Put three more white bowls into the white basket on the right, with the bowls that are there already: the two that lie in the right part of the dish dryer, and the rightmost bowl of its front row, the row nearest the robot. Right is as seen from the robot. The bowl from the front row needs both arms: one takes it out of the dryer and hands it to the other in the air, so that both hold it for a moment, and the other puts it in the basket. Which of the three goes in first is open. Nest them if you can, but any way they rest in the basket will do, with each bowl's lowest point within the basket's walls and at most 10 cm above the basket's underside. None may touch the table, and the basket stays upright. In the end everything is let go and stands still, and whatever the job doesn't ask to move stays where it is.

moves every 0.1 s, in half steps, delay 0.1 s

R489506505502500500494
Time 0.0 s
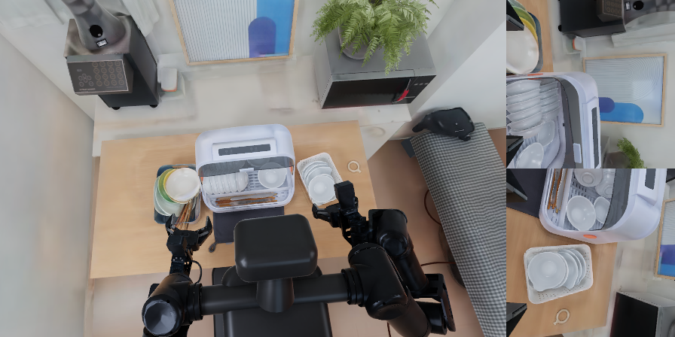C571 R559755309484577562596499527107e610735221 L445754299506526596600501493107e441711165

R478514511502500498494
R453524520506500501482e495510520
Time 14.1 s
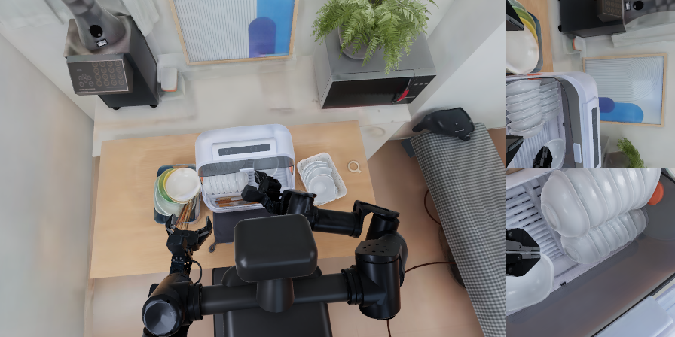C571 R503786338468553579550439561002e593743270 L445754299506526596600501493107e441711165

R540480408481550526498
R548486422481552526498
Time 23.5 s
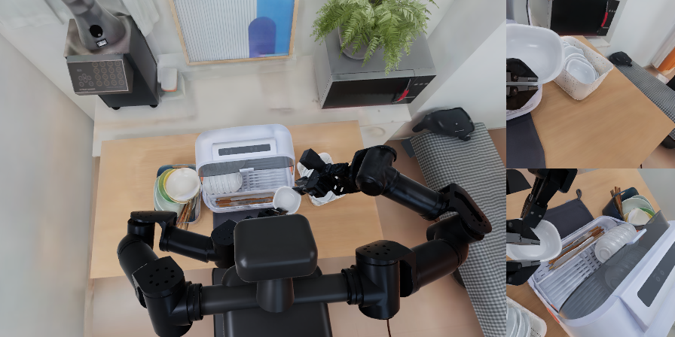C571 R533759321442581511545520587019e628707274 L524780303562562548482571432004e413731271

R488542500503490508500
R482554500504486513500
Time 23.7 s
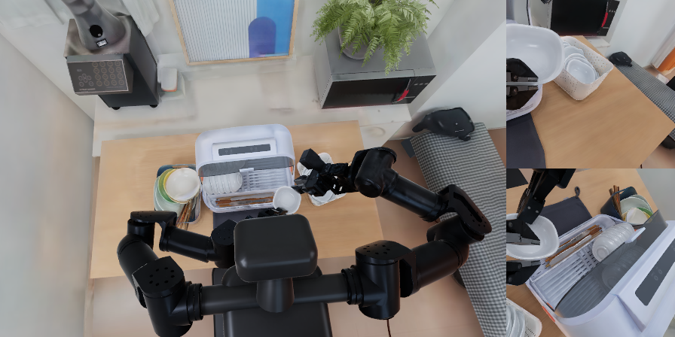C571 R532762322439579511541519589019e628708272 L524780303562562548482571432004e413731271

R484556496501490510500
R489550494499494506500
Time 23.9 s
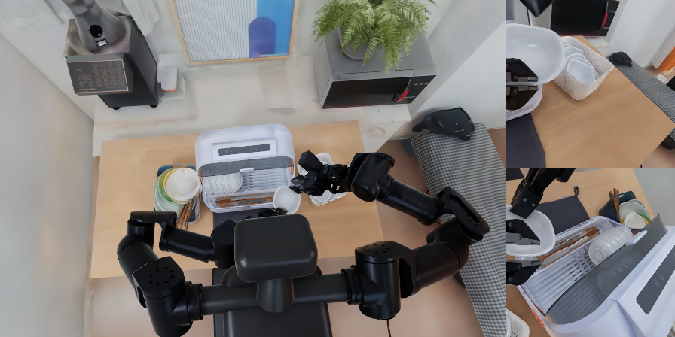C571 R530768323436576510537519591019e628710271 L524780303562562548482571432004e413731271

R490536497
R490528497
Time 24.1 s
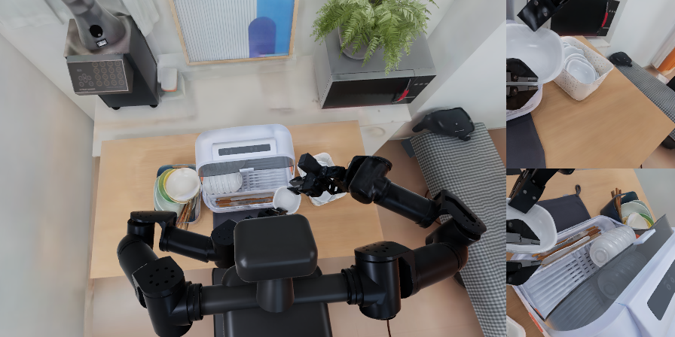C571 R529772323435575509536520591019e627711271 L524780303562562548482571432004e413731271

R494514497498500502480
R495504495498500502480
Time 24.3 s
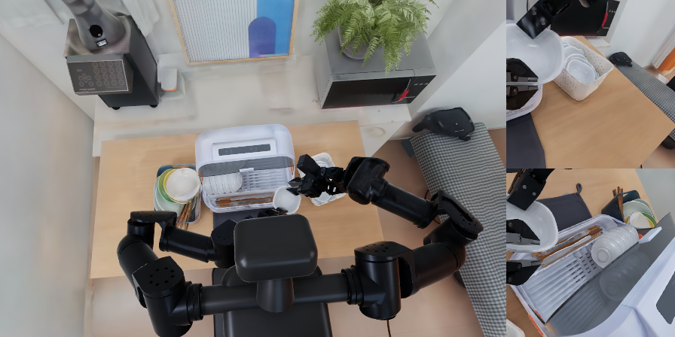C571 R529773323434575509536520591007e627712271 L524780303562562548482571432004e413731271

R498502498498500500491
hold
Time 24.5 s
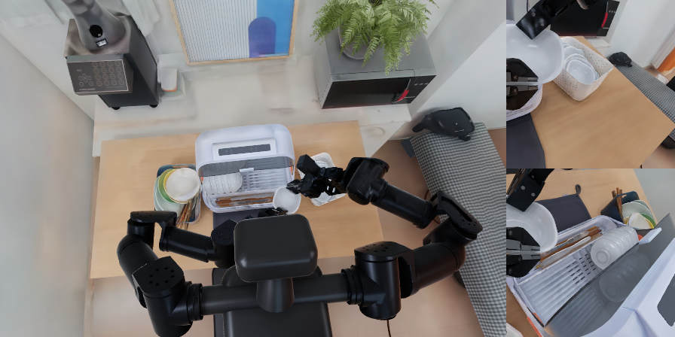C571 R529773323434575509536521591005e627713271 L524780303562562548482571432004e413731271

hold
hold
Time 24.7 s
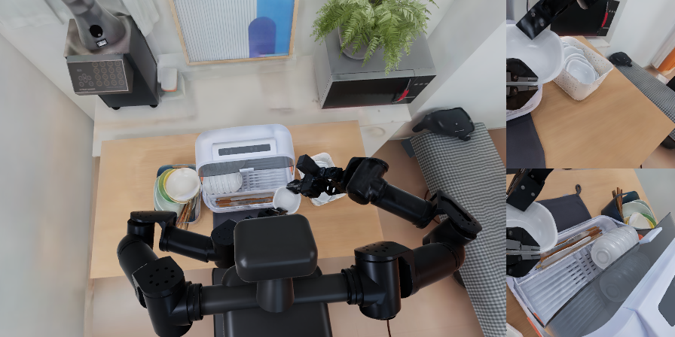C571 R529773323435575509536521591004e626713271 L524780303562562548482571432004e413731271

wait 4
L500500500500500500515
L500500500500500500515
L500500500500500500511
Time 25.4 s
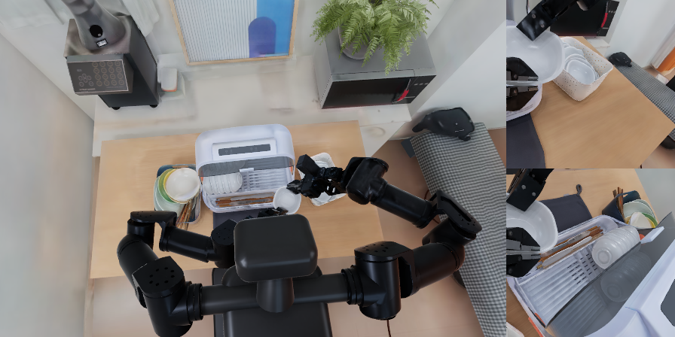C571 R529774323435575508536521591004e626713271 L524780303562562548482571432015e413731271

hold
hold
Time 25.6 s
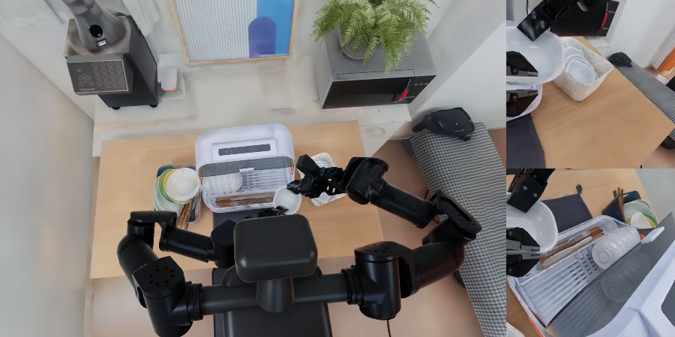C571 R529774323435575508536521591004e626713271 L524780303562562548482571432017e413731271

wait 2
L493492491
L486482484
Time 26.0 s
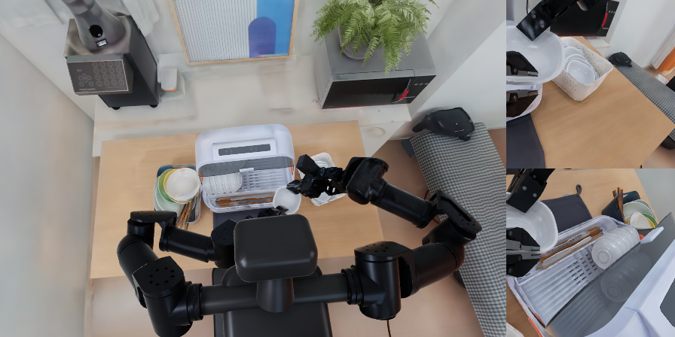C571 R529774323435575508536521591004e626713271 L523779303562562549482571432017e412730271

R513502506504494502497 L464468479498500500508
R529504512505490505497 L444462481498500500508
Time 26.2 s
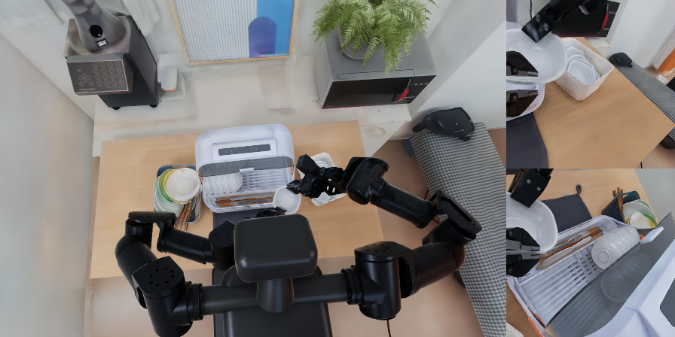C571 R529773324433573508532519593004e628711270 L519776301562562548483571431021e407728270

R566516523507482505497 L418456491500500500508
R587522531511474507497 L400454495500502500505
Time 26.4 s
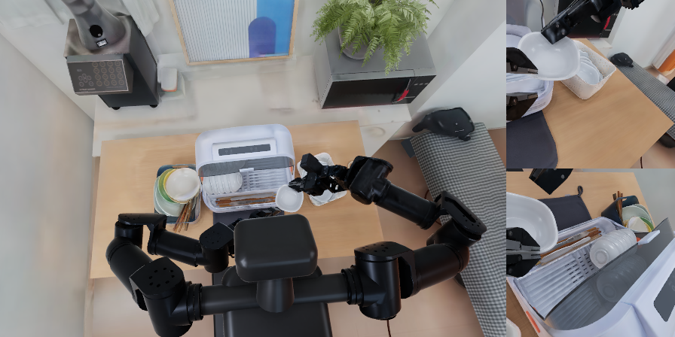C571 R536773327429570505522516596004e630708268 L510772300562562548482571431026e398721265

R616530541515470508497 L403460502
R627532545519464511497 L417466503
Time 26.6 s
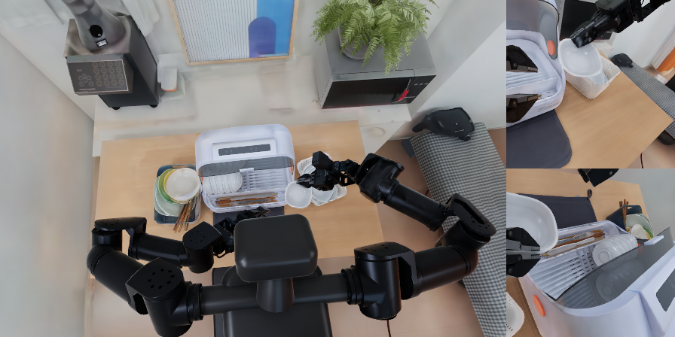C571 R543774330426567501512512599004e631706267 L502769300562562548482570431027e391714260

R621534544517468508497 L443474503e453450440
R604532540515472508497 L461482503e470468454
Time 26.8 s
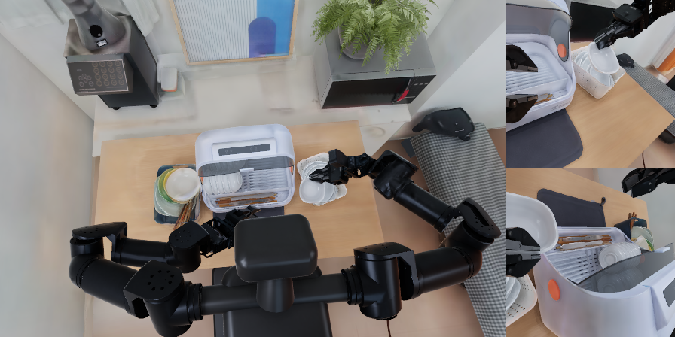C571 R559777335424564494494503600004e631707267 L495766300562562548482571432027e385708253

R567522531511480507497 L484492498
R543514526507488505497 L496496498
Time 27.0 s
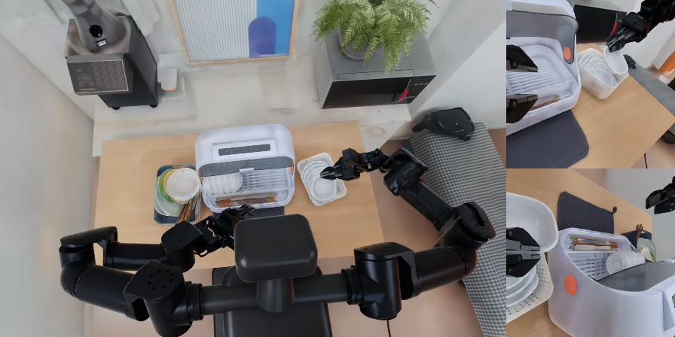C571 R564779337423563491489500599004e629709268 L493765300561562548482571432027e384707252

R518504514504494502497 L502496496
R507500509 L502498496
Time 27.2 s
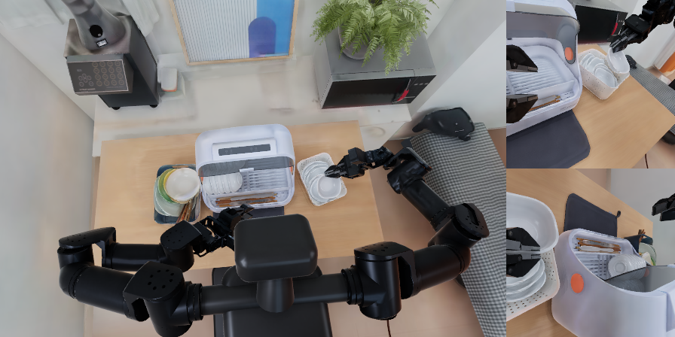C571 R566780339422562490486499599004e628711269 L493765300561562548482571432027e384706251

R501498504 L502498496
L502498496
